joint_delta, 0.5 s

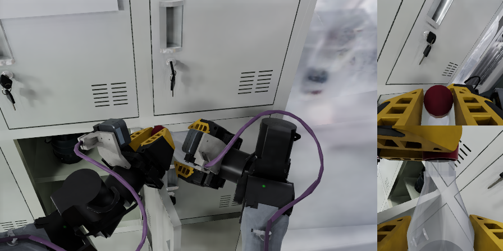R joints -23 49 42 -23 -66 -64, 261 -177 495, 68 70 -21, 66 -47 58, 61. L joints -64 79 45 47 -26 -26, 252 -120 550, 78 -60 19, -60 -62 51, 30. Camera -230 -77 1112, 66 -13 -74, -16 -99 3

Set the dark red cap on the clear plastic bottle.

R501494500499503502460 L495519500516496502470
